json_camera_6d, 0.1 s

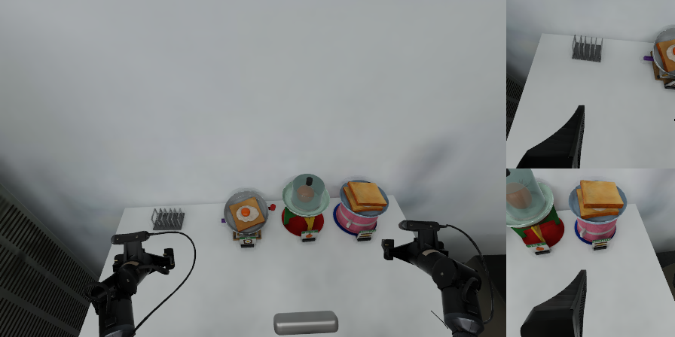R 422 213 757, 7 -1 100, 100 3 -7, 96. L -284 243 758, -3 1 100, 99 -11 3, 99. Camera 959, -2 -70 -71
{"right": {"position": [0.422, 0.213, 0.757], "rotation": [0.025, -1.000, -0.011, 0.997, 0.025, -0.074], "gripper": 0.096}, "left": {"position": [-0.284, 0.243, 0.758], "rotation": [-0.112, -0.994, 0.005, 0.993, -0.112, 0.034], "gripper": 0.099}}

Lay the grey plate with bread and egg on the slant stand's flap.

{"right": {"position": [0.422, 0.213, 0.757], "rotation": [0.024, -1.000, -0.010, 0.997, 0.025, -0.075], "gripper": 0.096}, "left": {"position": [-0.290, 0.247, 0.753], "rotation": [-0.098, -0.995, 0.001, 0.994, -0.098, 0.048], "gripper": 0.099}}
